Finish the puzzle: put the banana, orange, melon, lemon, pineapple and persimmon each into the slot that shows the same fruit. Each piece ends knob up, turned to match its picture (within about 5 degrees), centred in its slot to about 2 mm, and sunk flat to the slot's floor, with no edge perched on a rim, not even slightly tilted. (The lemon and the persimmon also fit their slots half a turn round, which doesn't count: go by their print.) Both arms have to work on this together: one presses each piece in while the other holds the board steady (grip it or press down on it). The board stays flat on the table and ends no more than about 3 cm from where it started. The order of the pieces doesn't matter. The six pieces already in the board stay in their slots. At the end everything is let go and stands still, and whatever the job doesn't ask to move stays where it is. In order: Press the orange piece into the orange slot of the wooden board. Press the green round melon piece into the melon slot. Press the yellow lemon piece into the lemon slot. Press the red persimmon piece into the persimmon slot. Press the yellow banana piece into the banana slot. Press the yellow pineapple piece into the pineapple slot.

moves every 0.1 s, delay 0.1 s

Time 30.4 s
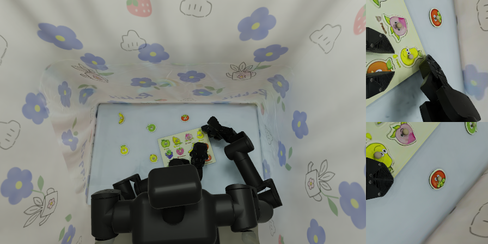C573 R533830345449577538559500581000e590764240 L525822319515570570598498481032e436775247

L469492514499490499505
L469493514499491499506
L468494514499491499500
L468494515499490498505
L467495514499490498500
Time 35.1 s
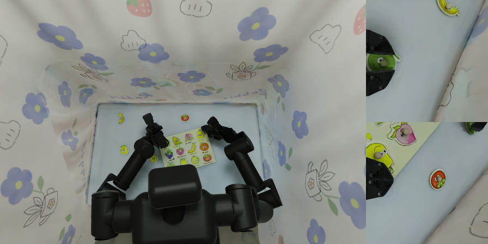C573 R533830345449577538559499581000e590764240 L455830347472582550587500550025e423773247

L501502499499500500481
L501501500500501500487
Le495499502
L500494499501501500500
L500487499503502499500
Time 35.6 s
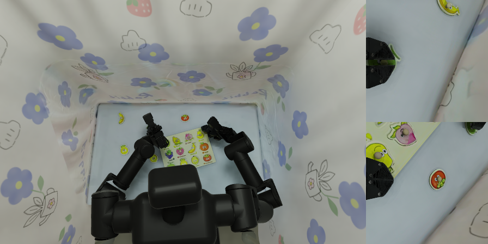C573 R533830345449577538559499581000e590764240 L455828348472581551587499549011e422773246

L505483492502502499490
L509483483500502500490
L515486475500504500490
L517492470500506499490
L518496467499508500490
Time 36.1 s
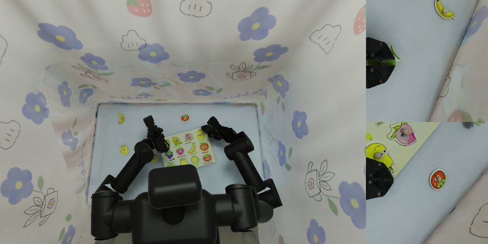C573 R533830345449577538559499581000e590764240 L460821339476581554590497545011e419773242

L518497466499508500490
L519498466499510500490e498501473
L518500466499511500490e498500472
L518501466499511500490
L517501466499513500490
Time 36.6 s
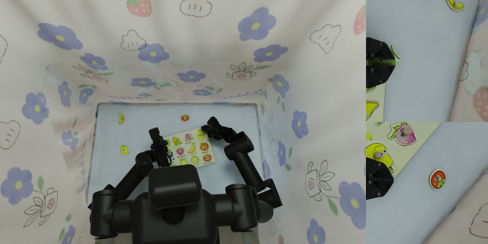C573 R533830345449577538559499581000e590764240 L468819324484581557596499529011e416772231

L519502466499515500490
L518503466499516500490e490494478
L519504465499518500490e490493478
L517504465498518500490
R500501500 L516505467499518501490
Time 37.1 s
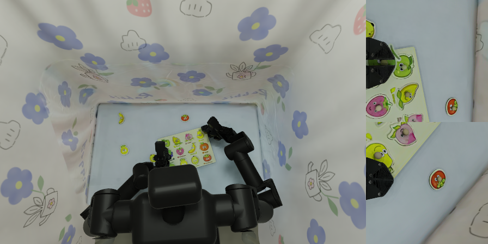C573 R533830345449577538559499581000e590764240 L477820307501581558600499499011e408769223

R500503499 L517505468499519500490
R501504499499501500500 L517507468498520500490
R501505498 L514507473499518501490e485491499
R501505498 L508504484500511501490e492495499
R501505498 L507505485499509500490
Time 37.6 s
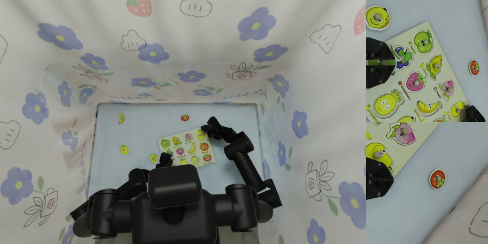C573 R533830345449577538559499581000e589764240 L483822295517582555595500470011e400765222

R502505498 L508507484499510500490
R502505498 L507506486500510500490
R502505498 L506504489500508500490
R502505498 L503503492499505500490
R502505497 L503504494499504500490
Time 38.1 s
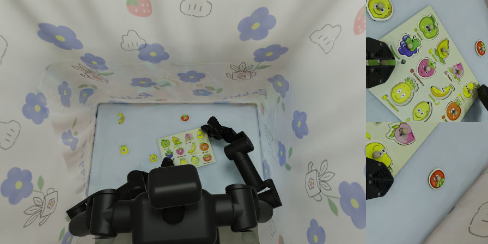C573 R533830345448577538559499581000e589764240 L486825289525582551590500456011e396763223

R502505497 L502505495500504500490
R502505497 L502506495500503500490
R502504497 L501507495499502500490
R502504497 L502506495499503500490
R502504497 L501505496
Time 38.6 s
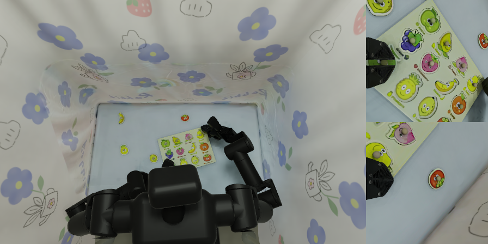C573 R533830345448577538559499581000e589764240 L487827288527582550588500452011e395762224

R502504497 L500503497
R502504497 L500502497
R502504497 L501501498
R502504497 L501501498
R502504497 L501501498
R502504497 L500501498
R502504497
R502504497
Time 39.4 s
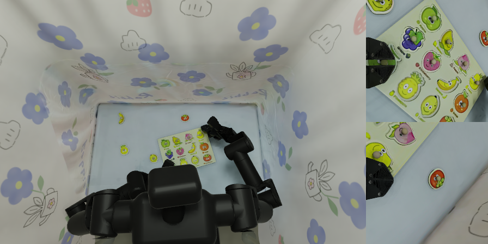C573 R533830345448577538559499581000e589764240 L487828287528582550587500452011e395762224

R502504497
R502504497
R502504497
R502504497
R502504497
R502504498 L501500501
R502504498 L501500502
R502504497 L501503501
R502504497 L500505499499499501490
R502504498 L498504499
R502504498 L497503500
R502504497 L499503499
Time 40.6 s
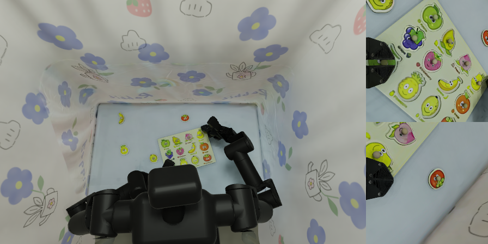C573 R533830345448577539559499581000e589764240 L488828287528583549588499452010e396763224

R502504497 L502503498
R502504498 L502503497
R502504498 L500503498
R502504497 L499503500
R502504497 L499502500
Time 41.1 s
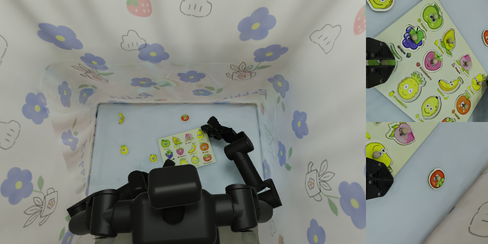C573 R533830345448577539559499581000e589764240 L488829287527583549588500452010e396763224

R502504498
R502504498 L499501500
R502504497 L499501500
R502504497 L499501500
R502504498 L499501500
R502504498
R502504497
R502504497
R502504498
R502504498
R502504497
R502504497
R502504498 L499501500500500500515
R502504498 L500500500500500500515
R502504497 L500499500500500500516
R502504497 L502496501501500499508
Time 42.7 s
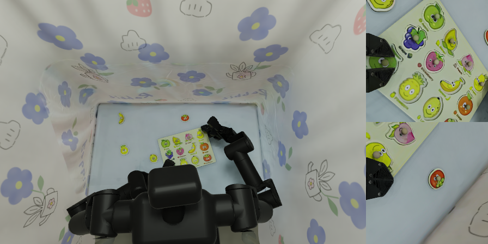C573 R533830345448577539559499581000e589764240 L487830287526583549588500452025e396762225

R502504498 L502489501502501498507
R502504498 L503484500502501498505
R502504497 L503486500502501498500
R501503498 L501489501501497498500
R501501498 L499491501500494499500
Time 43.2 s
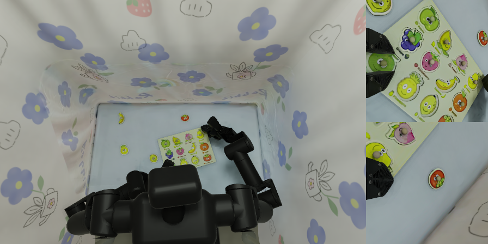C573 R533830345448577538559499581000e589764240 L487826288527582551588501453031e395762224

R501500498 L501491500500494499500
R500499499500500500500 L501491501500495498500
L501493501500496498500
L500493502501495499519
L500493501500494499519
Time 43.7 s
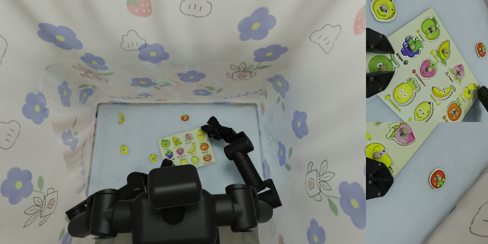C573 R533830345449577538560500580000e589764240 L485823289522582554592501461035e396762221

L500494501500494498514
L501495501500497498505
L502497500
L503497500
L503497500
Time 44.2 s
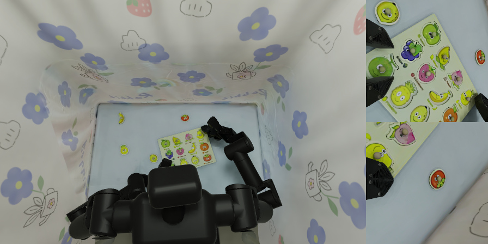C573 R533830345449577538560500580000e589764240 L485822289520582554594500466049e397763220

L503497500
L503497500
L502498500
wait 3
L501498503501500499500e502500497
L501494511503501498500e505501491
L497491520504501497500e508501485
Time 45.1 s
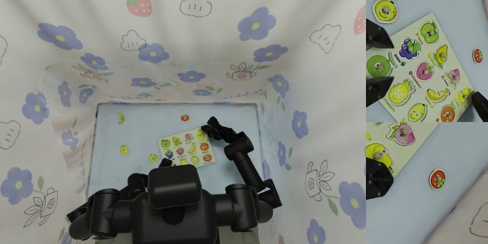C573 R533830345449577538559500580000e589764240 L486821291522580556593498464049e399763217

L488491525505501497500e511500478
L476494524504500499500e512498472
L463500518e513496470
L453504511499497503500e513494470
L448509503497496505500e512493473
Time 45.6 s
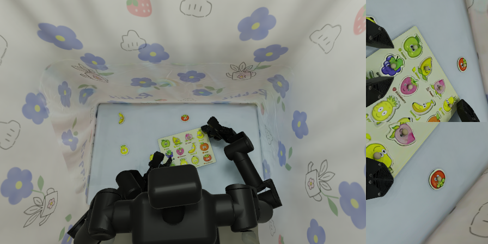C573 R533830345449577538559500580000e589764240 L473819301524577559593499463049e404762206

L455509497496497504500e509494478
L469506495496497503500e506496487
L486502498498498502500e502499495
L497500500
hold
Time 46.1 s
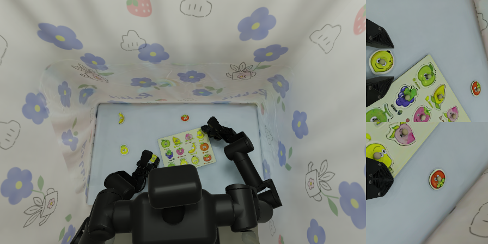C573 R533830345449577538559500580000e589764240 L461822300519581556594501466049e406760199

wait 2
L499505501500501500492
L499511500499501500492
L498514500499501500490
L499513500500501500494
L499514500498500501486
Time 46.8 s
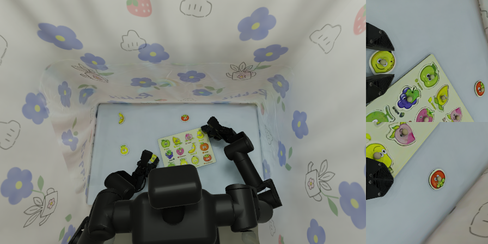C573 R533830345449577538559500580000e589764240 L460826300520581556594501465039e406760200

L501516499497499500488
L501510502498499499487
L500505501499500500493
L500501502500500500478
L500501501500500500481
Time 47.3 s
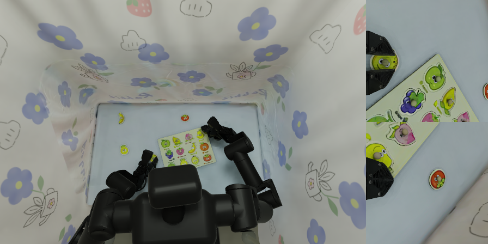C573 R533830345449577538559500580000e589764240 L461830300519583553594500466014e406761201

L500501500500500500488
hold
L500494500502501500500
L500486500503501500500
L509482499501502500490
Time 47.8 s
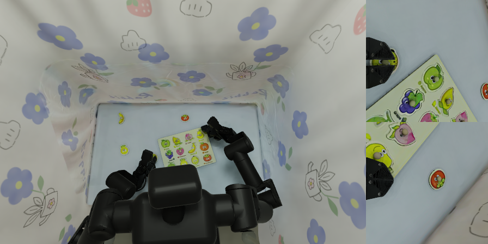C573 R533830345449577538559500580000e589764240 L461827300520582554594501465011e407762202

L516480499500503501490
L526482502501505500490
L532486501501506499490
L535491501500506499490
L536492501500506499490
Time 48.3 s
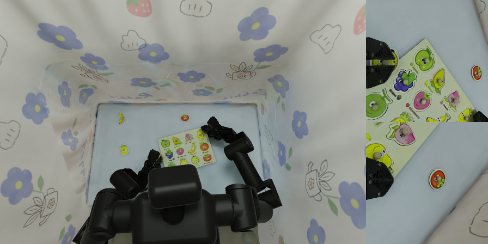C573 R533830345449577538559500580000e589764240 L473821299524582552590501457007e411765205

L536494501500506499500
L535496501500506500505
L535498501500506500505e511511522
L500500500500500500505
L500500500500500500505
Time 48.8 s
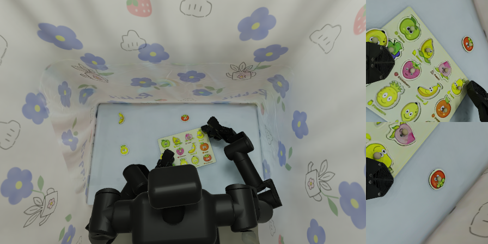C573 R533830345449577538559500580000e589764240 L487819299529582550587500450000e418770212

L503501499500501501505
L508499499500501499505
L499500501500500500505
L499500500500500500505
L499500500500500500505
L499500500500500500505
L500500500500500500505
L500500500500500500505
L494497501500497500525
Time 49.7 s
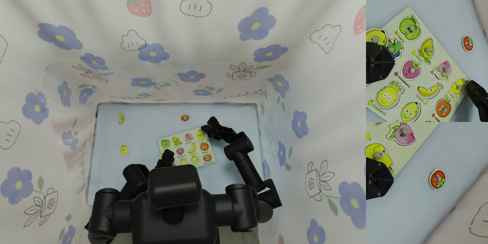C573 R533830345449577538559500580000e589764240 L487819298528582550587500450003e417770212

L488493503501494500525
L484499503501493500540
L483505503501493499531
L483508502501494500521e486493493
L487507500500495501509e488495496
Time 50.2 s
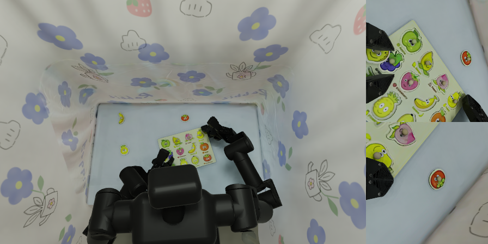C573 R533830345449577538559500580000e589764240 L481819301524580555592500460047e416768208

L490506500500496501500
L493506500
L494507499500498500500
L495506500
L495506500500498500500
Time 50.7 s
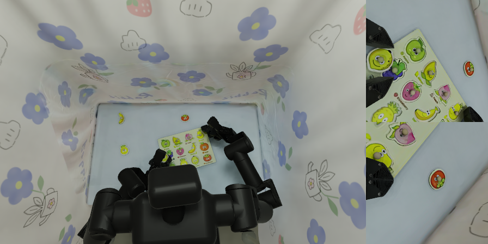C573 R533830345449577538559500580000e589764240 L477822301521580556593501465050e412766207

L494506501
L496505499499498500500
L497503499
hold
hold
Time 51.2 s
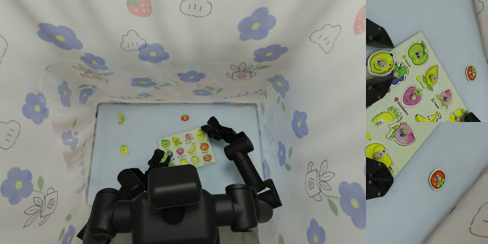C573 R533830345449577538559500580000e589764240 L476823301520580556594500466050e412766206

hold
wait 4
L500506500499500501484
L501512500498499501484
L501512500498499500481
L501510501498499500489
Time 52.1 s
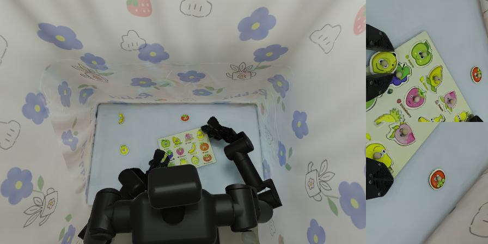C573 R533830345449577538559500580000e589764240 L476827301518582554595500468032e413767206

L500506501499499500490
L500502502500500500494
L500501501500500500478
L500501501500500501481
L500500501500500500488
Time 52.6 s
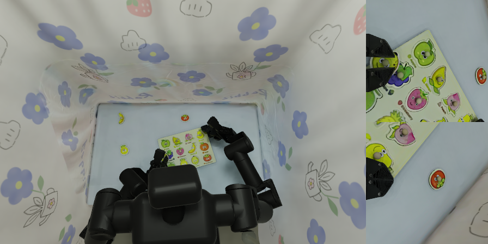C573 R533830345449577538559500580000e589764240 L476829301518583554595500469011e414767207

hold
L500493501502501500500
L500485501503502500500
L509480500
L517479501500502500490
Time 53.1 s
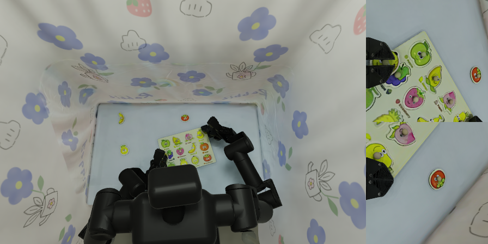C573 R533830345449577538559500580000e589764240 L477823301518582555594501467011e416768208

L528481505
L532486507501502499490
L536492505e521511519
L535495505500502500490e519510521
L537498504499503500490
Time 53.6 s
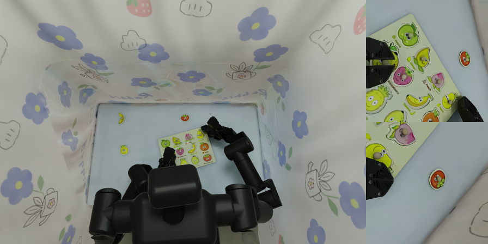C573 R533830345449577538559500580000e589764240 L491819302520582554594501465011e426772213

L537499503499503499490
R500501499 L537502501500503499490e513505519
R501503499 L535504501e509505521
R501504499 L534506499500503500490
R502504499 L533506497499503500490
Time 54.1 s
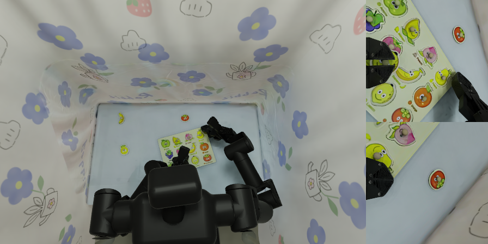C573 R533830345448577538559499581000e589764240 L509820303523582553592500461011e434775221

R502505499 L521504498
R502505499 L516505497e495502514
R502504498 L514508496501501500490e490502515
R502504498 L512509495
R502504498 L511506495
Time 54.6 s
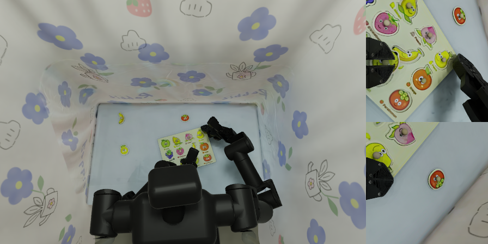C573 R533830345448576539559499581000e589764240 L518824300523582552591500459011e436776227

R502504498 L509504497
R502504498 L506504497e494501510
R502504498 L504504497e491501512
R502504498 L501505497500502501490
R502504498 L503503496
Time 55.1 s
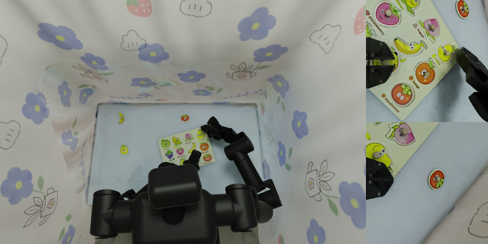C573 R533830345448576539559499581000e589764240 L520826298524582552591500459011e434776229

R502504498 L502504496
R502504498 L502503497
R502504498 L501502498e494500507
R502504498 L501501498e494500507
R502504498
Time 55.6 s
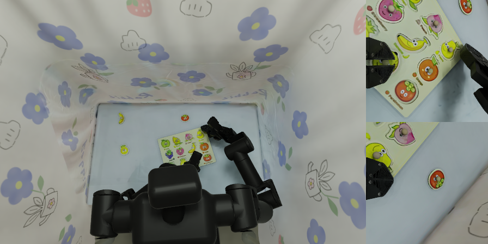C573 R533830345448576539559499581000e589764240 L521827297524582551591499458011e433776230

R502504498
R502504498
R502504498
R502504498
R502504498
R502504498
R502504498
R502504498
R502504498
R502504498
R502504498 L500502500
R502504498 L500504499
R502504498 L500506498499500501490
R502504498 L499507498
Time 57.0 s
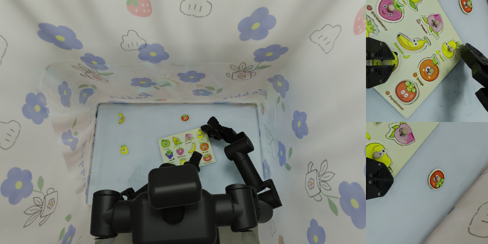C573 R533830345448576539559499581000e589764240 L521829297524583551591500458011e432776231

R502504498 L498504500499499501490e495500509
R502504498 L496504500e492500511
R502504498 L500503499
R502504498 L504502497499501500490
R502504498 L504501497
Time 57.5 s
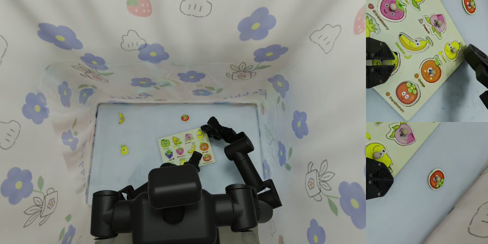C573 R533830345448576539559499581000e589764240 L521830297523583551591500459011e431776234

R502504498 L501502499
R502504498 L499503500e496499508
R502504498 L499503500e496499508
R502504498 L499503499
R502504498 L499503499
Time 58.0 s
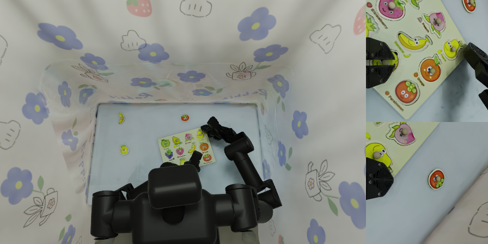C573 R533830345448576539559499581000e589764240 L521830297524583550591499458011e431776236

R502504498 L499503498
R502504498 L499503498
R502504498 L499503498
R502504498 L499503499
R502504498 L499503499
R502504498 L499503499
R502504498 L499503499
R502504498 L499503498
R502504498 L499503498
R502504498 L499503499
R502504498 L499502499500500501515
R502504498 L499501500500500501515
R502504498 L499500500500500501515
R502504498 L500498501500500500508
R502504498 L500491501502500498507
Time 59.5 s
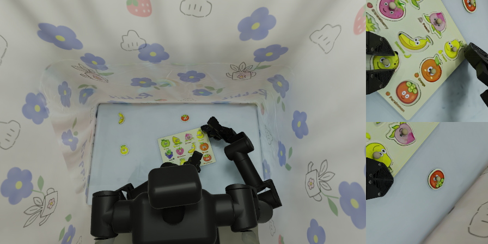C573 R533830345448576539559499581000e589764240 L521830297523584550591500458026e430775237

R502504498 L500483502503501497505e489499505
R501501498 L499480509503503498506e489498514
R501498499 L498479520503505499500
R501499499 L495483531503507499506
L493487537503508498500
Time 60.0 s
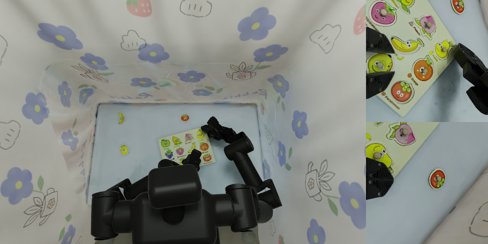C573 R533830345449577538560500580000e589764240 L521823302530581550587498451034e426774243

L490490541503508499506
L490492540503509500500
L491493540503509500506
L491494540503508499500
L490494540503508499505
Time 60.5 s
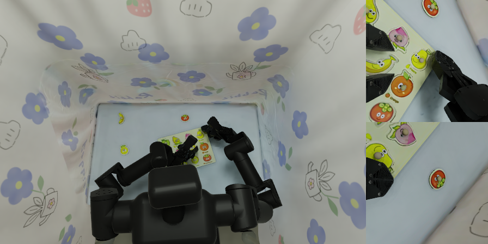C573 R533830345449577538560500580000e589764240 L517821320540579546578498437041e419768259

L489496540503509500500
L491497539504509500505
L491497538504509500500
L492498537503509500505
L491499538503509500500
